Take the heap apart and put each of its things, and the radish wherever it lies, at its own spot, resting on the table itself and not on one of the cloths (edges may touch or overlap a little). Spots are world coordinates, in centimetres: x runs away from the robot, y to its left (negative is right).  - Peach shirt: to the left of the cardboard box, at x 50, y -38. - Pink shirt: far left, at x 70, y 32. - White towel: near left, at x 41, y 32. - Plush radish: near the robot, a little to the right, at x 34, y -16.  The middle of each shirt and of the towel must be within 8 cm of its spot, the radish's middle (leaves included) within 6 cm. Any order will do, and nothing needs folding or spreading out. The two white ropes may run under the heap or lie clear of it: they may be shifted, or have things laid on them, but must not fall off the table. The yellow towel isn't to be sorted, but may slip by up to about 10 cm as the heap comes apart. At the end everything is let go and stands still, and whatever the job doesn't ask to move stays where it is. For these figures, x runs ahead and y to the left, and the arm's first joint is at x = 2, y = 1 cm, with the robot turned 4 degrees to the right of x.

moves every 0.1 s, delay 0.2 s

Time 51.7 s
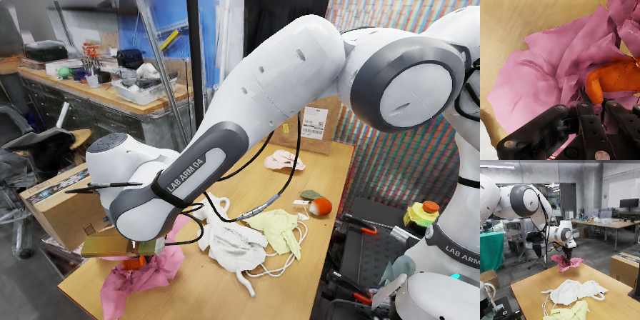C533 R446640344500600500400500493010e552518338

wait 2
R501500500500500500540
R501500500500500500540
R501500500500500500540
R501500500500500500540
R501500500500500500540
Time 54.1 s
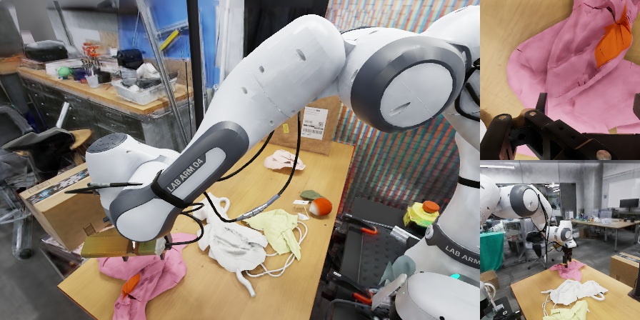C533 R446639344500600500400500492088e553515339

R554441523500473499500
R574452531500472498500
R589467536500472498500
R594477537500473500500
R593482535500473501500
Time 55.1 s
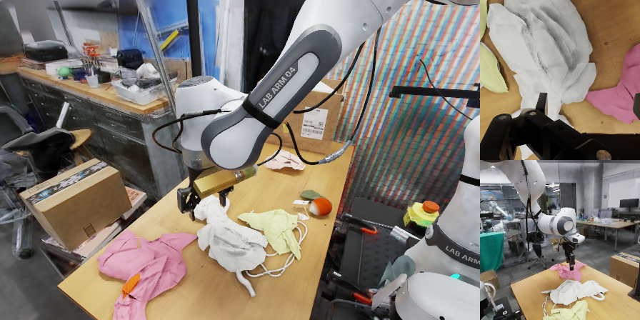C533 R491617366503600499421502438088e581482347

R520489507501490503500
R508492503501494503500
R499494502501496503500
R495495502501497503500
R494496503501497503500
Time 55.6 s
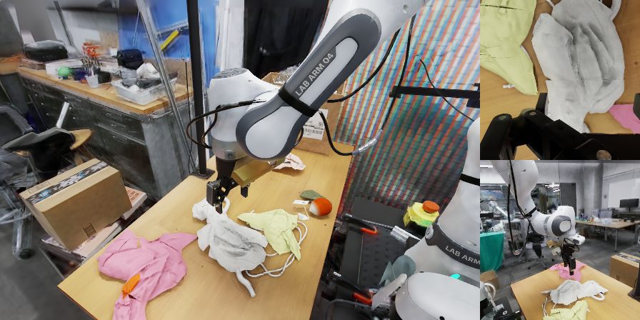C533 R502615368503600499428502431088e590476346

R493496503501498503500
R495496503501498503500
R497497503
R499498502
hold
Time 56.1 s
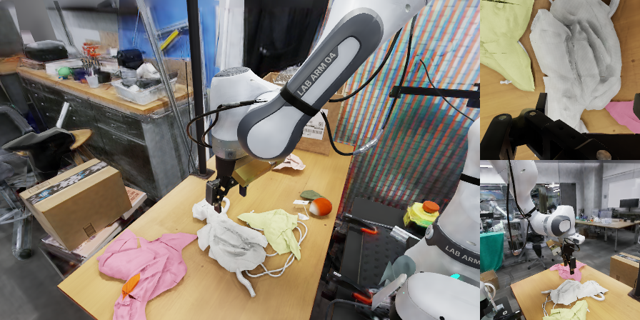C533 R500614369500600500429500429088e591476346

hold
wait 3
R499511501499499500500
R497522502499498500500
R495541503499496499500
R493558504499495499500
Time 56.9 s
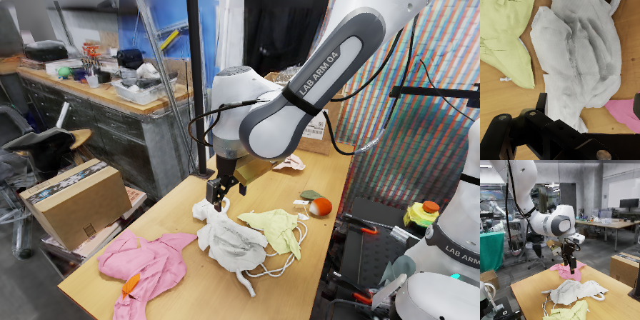C533 R501614369499600500430500428088e590477347

R491565505499495499500
R490566505499495499500
R489558506500496499500
R487550506500497499500
R487543506
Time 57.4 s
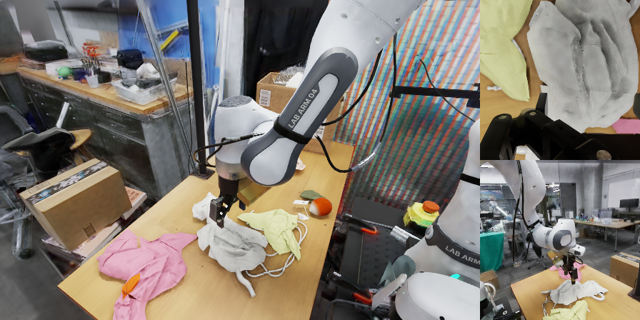C533 R501633370500600499435499424088e581483351

R488541506
R490537507
R492535506
R492526506
R492519506
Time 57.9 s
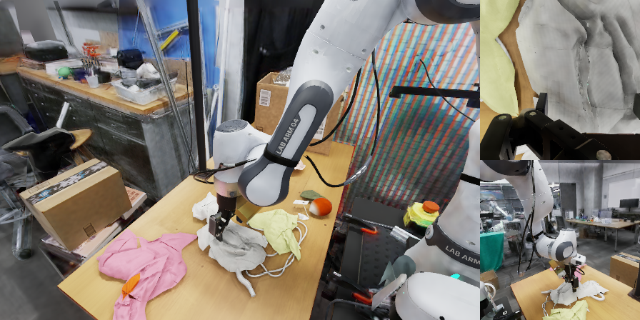C533 R500644370500600499436499423088e573490354

R493512505
R493509505
R494509505
R495509505
R496509504
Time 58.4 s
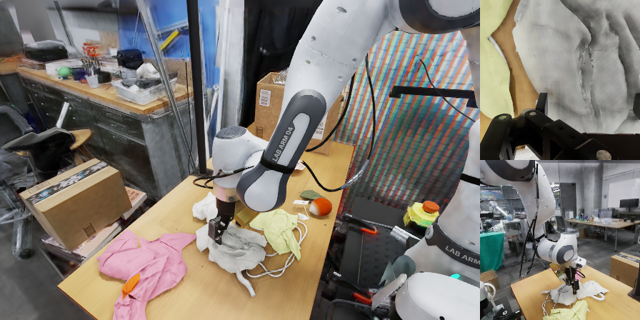C533 R499647370499600499436499423088e570493354

R497507502
R498504500
hold
hold
R501498500
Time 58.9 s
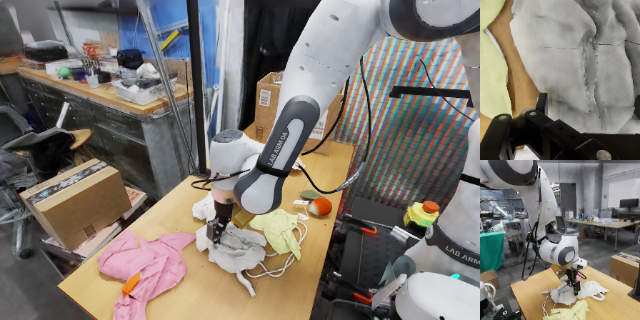C533 R498650371500600500436500423088e568495354

R502498500
R502498500
R502498500
R502498499
R502498499
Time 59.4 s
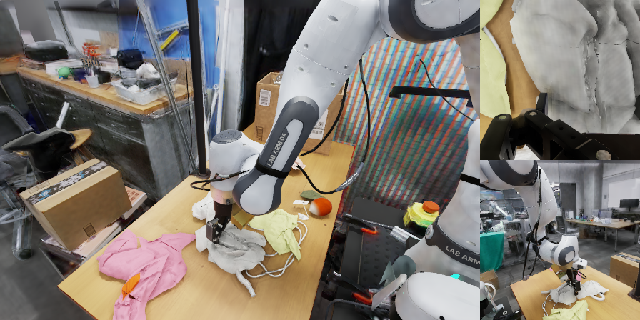C533 R498650371500600500436500423088e568495354

R502498499
R502498499
R502498499500501499460
R502498499500501499460
R502498499500501500460
R502498500500501500460
R504501498499501499460
R505505495499500499460
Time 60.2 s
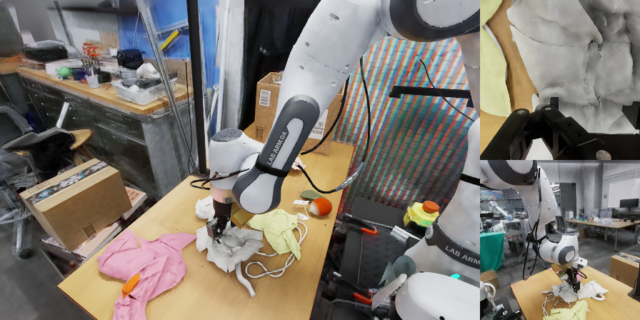C533 R497648372499600500436500423056e569495354

R504508494499500499460
R504511493499500499464
R504514492499500499473
R503516492499500499483
R503516492499500499484
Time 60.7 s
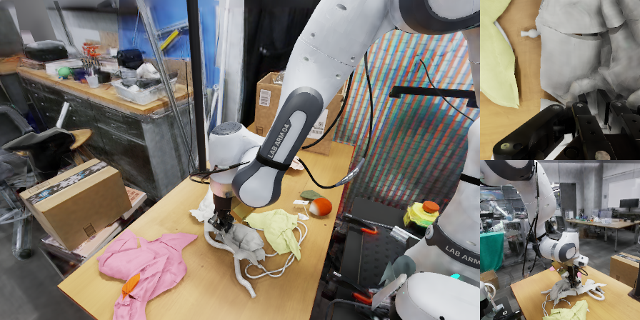C533 R497645373500600501436501423017e570493354

R503516492499500499484
R503516492499500499484
R503516492
R503516492
R503516492
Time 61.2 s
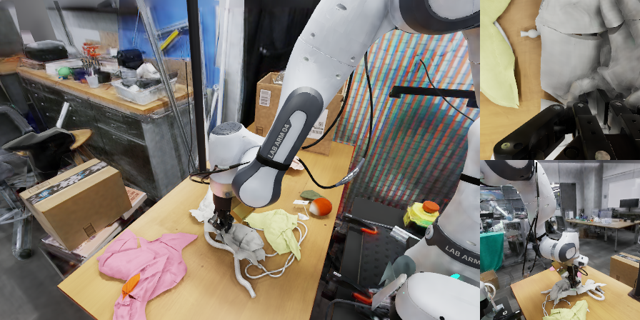C533 R497645373500600501436501423016e571492353

R503516493
R503504493
R503492493
R503472491
R503453490
R504438486
R505429484
R507433480
R508440477
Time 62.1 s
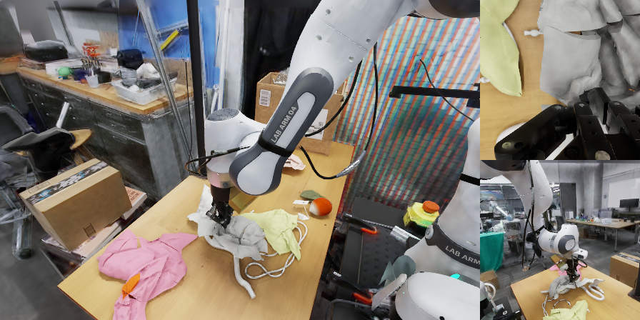C533 R497631371502600501437502422015e578486351

R508455478
R507467480
R506481486
R504491491498502501490
R502497494498502501490
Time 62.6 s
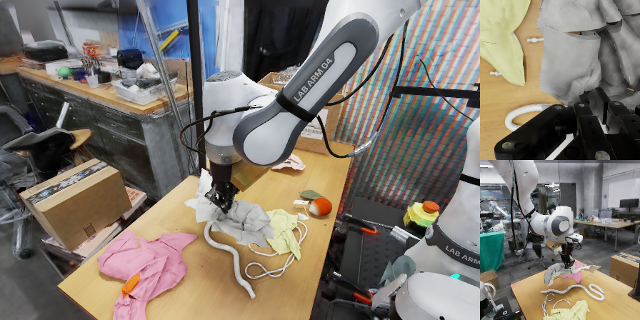C533 R498614365501600501437502422015e589477346

R501499495
R500499496
R499499496
R499498497
R499498498
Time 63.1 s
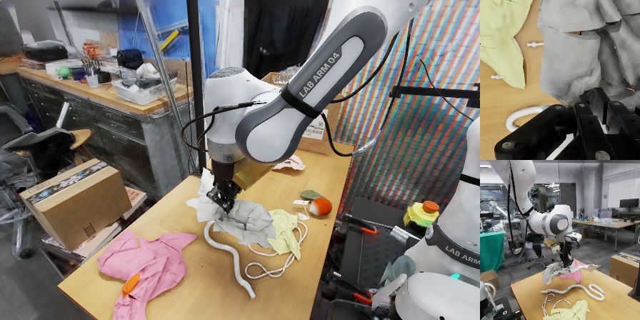C533 R499613364502600500436501423014e590476345

hold
hold
hold
hold
hold
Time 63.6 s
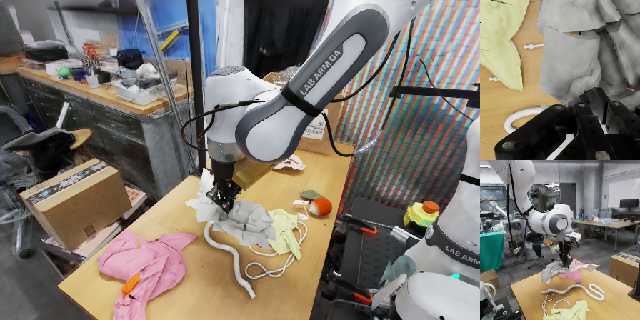C533 R499613364501600499436500423014e591476345

hold
hold
hold
hold
hold
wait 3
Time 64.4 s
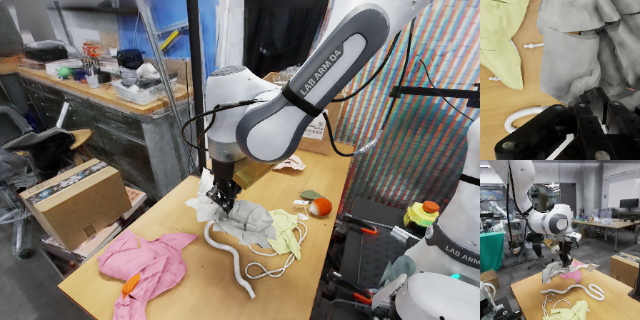C533 R499613364501600499436500423014e591476345

R502503488
R504504476500498500490
R507507454500497500490
R510508437501497500490
R513509424501497500490
R515509419502497501490
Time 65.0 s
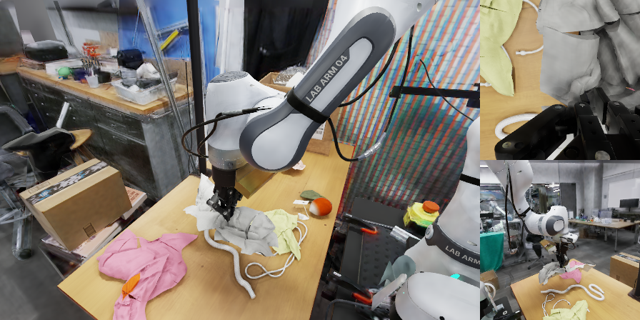C533 R500615354501600498439499421014e591476343

R516514421502496501490
R516518424503496501490
R514529434503496500490
R511539442502496500490
R506546457502497500490
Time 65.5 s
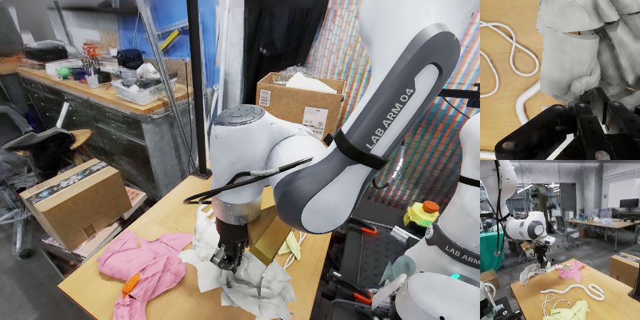C533 R506620322500600499445499417014e589476336

R502549468
R499546479501499500490
R496542485
R493537490
R491533492
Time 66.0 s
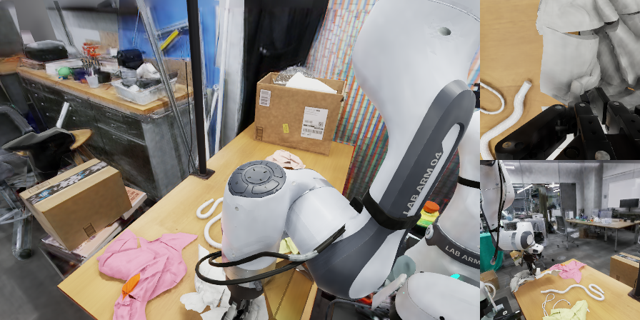C533 R510634308500600498449498414014e582481332

R491524495
R491517497
R491511499
R492507500
R492506501
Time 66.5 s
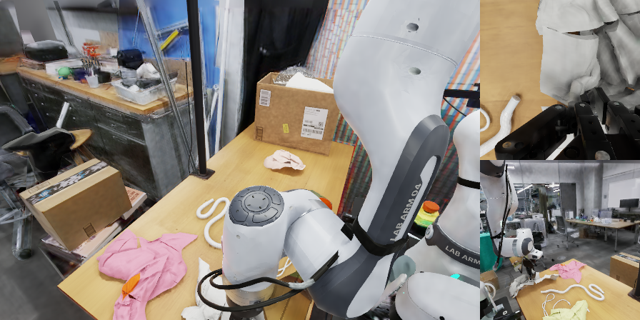C533 R510641306500600498449498414014e576485331

R493507501
R495507500
R497506499
R498504500
hold
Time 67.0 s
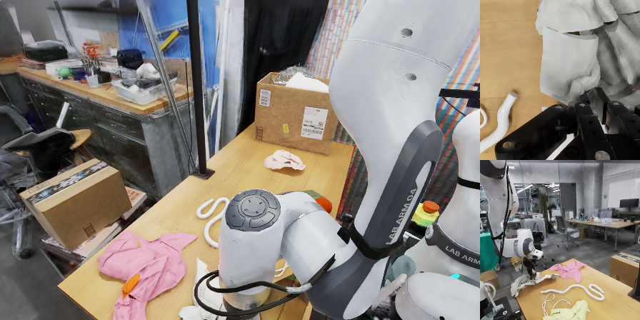C533 R508642306499600500448499415014e575486330

hold
R501498501
R502498501
R502498501
R502498501
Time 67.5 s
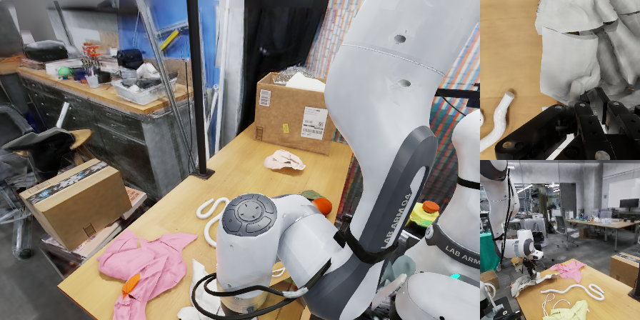C533 R507643306499600500448499415014e574487330

R502498501
R502498501
R502498500
R502498500
R502498500500500499540
R502498500500500499540
R501498500500500500540
R500498500500500500540
R500498499500500500540
R501498499500500500540
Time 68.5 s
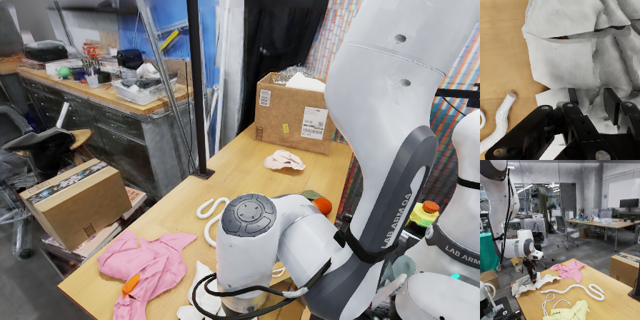C533 R508643306500600500448500415042e574487330

R501499500500500500537
R501500500500500500527
R501500500500500500518
R501500500500500500509
hold
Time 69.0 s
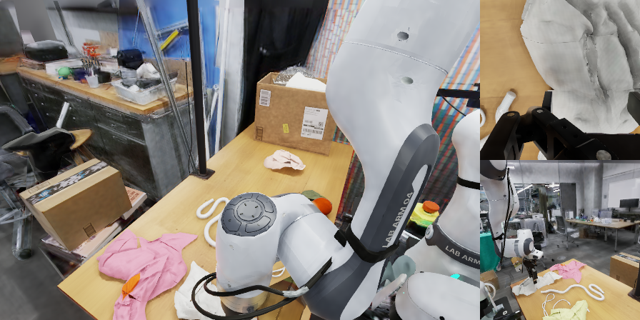C533 R507643306500600500448500415087e574487330

hold
hold
hold
hold
hold
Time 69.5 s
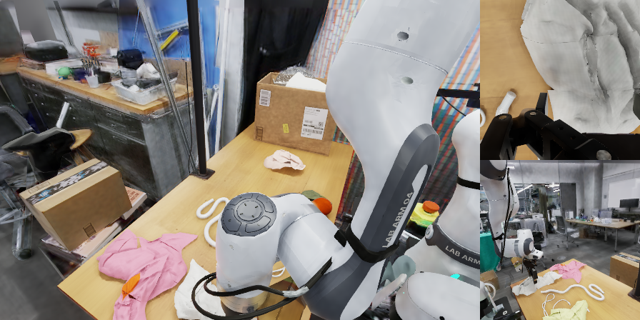C533 R507643306500600500448500415088e575486330

hold
R500487500
R499473500
R500451505
R502433511
R508430520
R513435526
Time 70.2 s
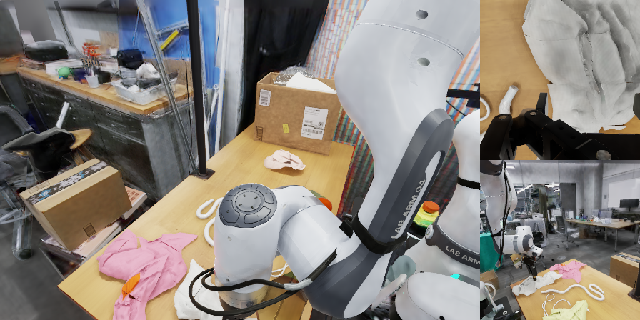C533 R507633306500600501447501415088e581482331

R516451525
R516465521
R511481512
R506492505
R502498501
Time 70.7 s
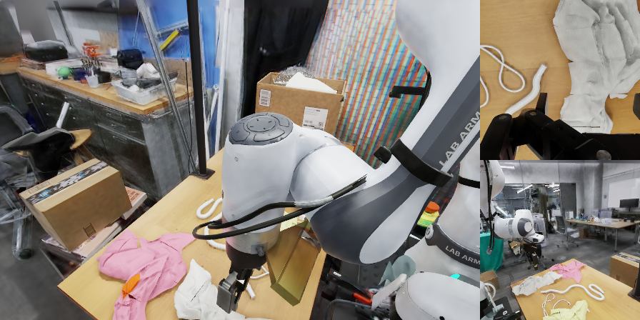C533 R510614315499600502447501415088e596473333

hold
R498501499
R498500499
R497500499
R497500499
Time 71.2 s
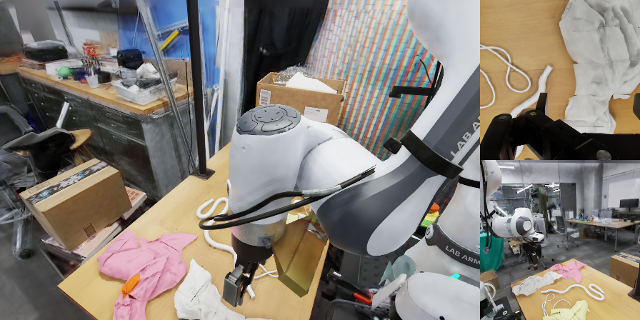C533 R512614315500600501447501415088e599472333

R497500499
R497500499
R497500499
R497500499
R497500499
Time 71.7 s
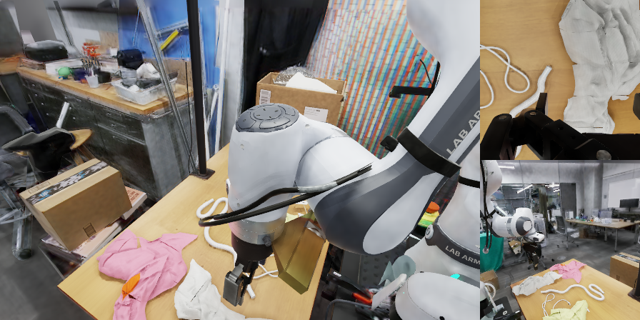C533 R512614315500600500448500415088e599472333

R498500499
hold
hold
hold
hold
